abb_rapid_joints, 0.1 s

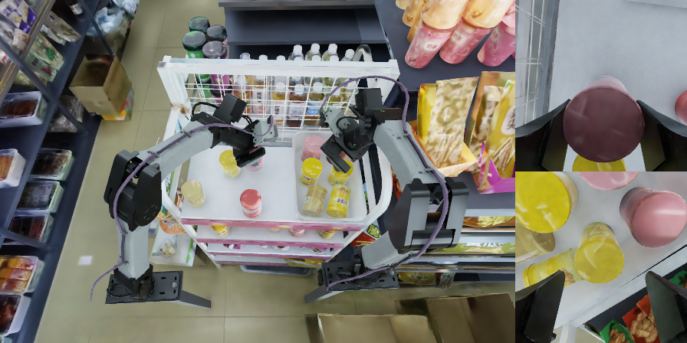R joints -1 91 73 -55 -14 -45, 325 -299 140, 30 23 -93, 71 -70 6, 87. L joints -35 120 96 -35 29 45, 373 -25 107, 9 -66 -75, -100 -6 -6, 64. Camera -101 -22 896, 46 -1 -89, -5 -100 -1
T_ROB_R: MoveAbsJ [-0.6,90.5,72.8,-54.5,-13.5,-44.7], vmax, fine, tool0;
T_ROB_R: g_MoveTo 86.8;
T_ROB_L: MoveAbsJ [-34.6,119.6,96.0,-35.5,29.4,44.6], vmax, fine, tool0;
T_ROB_L: g_MoveTo 63.5;

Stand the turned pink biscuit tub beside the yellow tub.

T_ROB_R: MoveAbsJ [-0.9,92.4,73.0,-56.8,-13.6,-44.6], vmax, fine, tool0;
T_ROB_L: MoveAbsJ [-34.7,122.3,94.6,-35.2,30.3,44.7], vmax, fine, tool0;
T_ROB_L: g_MoveTo 53.4;
